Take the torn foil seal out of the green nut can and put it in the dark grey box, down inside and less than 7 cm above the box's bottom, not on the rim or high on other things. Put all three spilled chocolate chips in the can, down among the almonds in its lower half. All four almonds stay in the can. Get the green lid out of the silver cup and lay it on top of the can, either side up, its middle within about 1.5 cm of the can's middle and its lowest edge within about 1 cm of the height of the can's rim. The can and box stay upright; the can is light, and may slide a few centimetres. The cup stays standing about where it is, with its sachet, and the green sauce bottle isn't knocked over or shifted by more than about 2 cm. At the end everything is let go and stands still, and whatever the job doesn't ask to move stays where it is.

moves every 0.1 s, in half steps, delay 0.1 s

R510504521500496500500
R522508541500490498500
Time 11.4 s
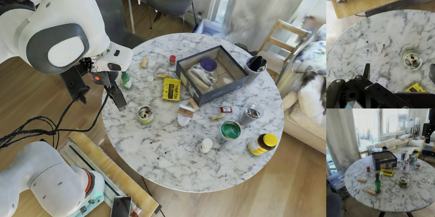C563 R463638323508599485445517582088e386579240

R536544571499474496500
R548578592497458495500
R553614597495446493500
R552640593493440492500
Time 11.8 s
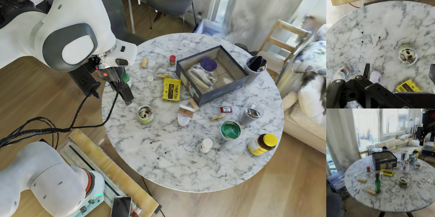C563 R468646334512598487434517573088e392575245

R546654581494438491460
R541658574494438491460
R537660567494436491460
R534660562496436491460
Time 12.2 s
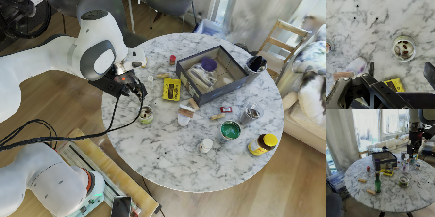C563 R475670346520597490416522550067e402571256

R529662557496436491460
R527662555496436491460
R519648543495444493467
R515634534497452495476
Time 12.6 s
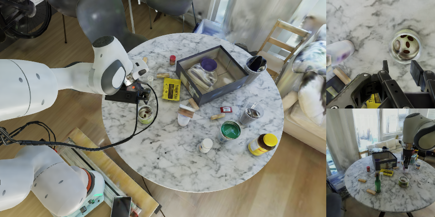C563 R479694353527596495406528522030e413569269

R511600523498468498486
R511572515500480500495
R508538510502490498500
R506514509
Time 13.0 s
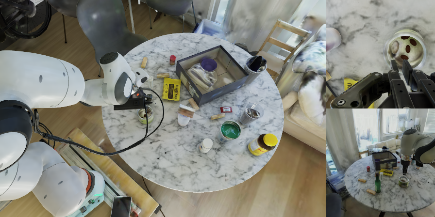C563 R480708355527596497404527508015e422569278

R506500509
R506494509
R507494508
R507494508
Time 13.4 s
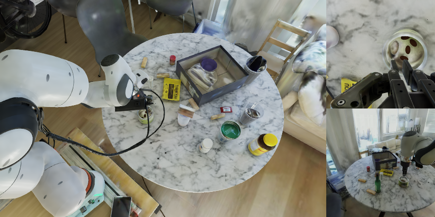C563 R480709355527596497404527507015e423570280

R507494508
R507494508
R505494505
R503496503
R503496503
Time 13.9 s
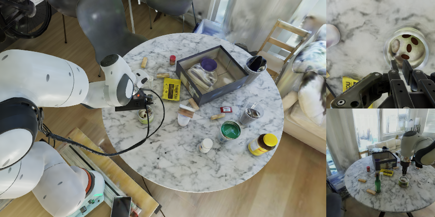C563 R480708356528596498404528508015e423569280

R502496502
R502496500
R502496500
R502496500
R502496500
R502496500
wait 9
R497516495498508500500
R496530489498516500500
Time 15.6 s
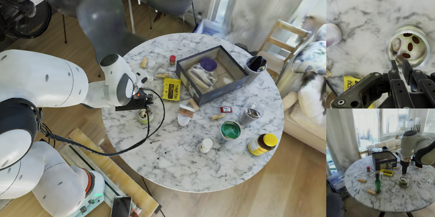C563 R480708356529596499405529509015e423570280

R495540487498518500500
R495546485498520502500
R494542489497514503500
R495534495497508503500
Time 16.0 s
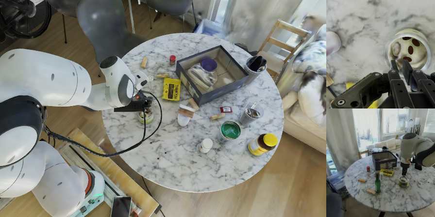C563 R480712354530595496406530517015e425570282

R502540498
R510550502
R516558503
R517560506
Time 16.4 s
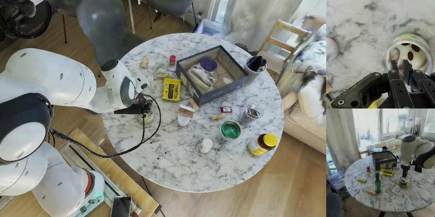C563 R481716353531595494407531518015e428571284

R515550507
R515546507
R515540507
R513536507
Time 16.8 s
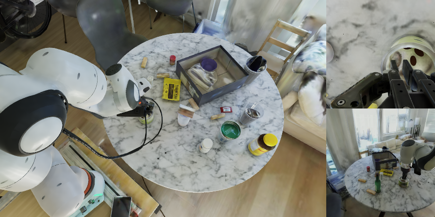C563 R482722353530595494406530518015e433573288

R511534504
R511532504
R509530504
R509530504
